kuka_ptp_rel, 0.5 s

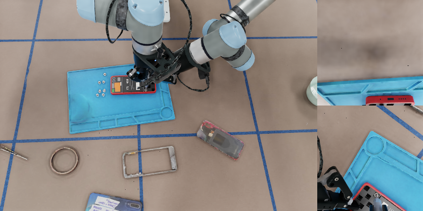R joints 28 -36 82 -94 109 34, 435 20 97, 0 0 -100, 58 -81 0, 15. L joints -27 -121 -70 -172 -116 -180, 381 48 28, 0 -73 -69, 100 0 0, 22. Camera 847 -4 805, -41 7 -91, 6 100 5

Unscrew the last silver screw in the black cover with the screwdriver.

R: PTP_REL {A1 0.00, A2 0.24, A3 -0.23, A4 -0.24, A5 -0.03, A6 -16.49}
R: GRIP(0.0)
L: GRIP(21.9)
